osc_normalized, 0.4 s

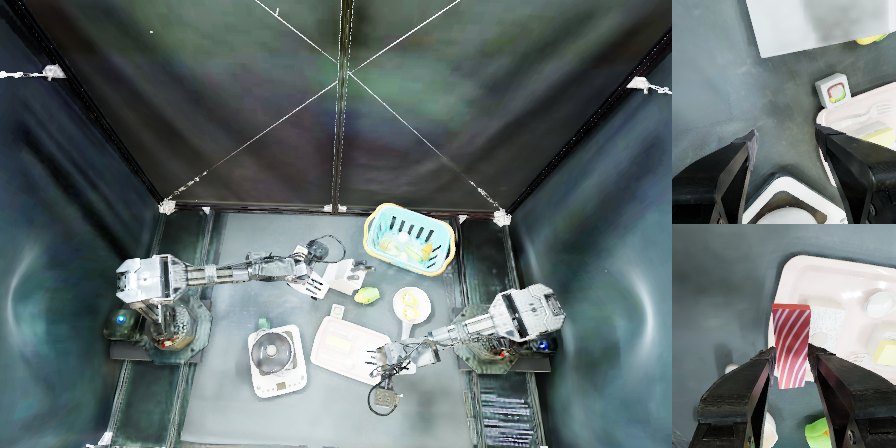R -83 -148 78, 0 -1 -100, 13 99 -1, 23. L 112 64 115, 7 -25 -97, -50 -85 18, 45. Camera -212 12 1258, 43 -1 -90, 3 -100 3

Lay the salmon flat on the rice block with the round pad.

[0.112, 0.104, -0.156, 0.000, -0.003, -0.186, 0.60, 0.000, 0.000, 0.000, 0.000, 0.000, 0.000, -0.42]
